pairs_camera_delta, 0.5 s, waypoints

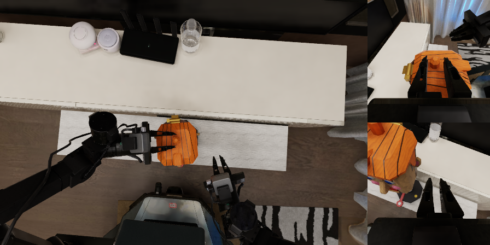R 96 106 634, -20 -86 46, 96 -27 -10, 11. L -28 48 603, 97 -6 25, 8 100 -5, 28. Camera 870, -1 -5 -100

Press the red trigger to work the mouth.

R: position x=-24 y=+27 z=+58 rotation rx=-6.6 ry=+11.2 rz=-8.3 grip=-1 | L: position x=-35 y=+1 z=-7 rotation rx=-0.4 ry=-0.2 rz=+0.0 grip=+1
